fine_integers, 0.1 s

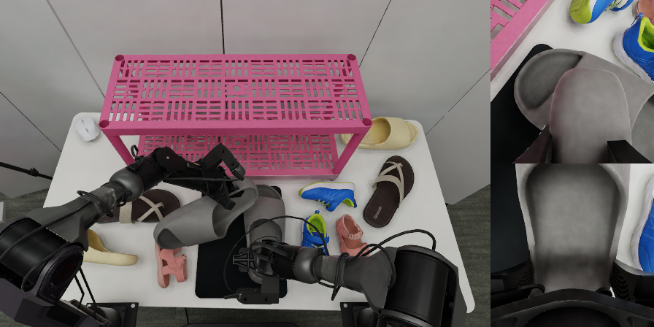R 146 -66 50, 16 0 -99, -1 -100 0, 85. L 299 11 166, 10 -67 -74, -82 -47 31, 23. Camera 2 -3 866, 46 -1 -89, 0 -100 1
14638,-6556,5043,-31288,204,-2580,8483,29889,1135,16576,22126,-11231,5545,2280

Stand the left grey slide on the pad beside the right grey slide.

14792,-6677,2997,-31172,184,-2891,4470,29859,1129,16578,22133,-11211,5543,0
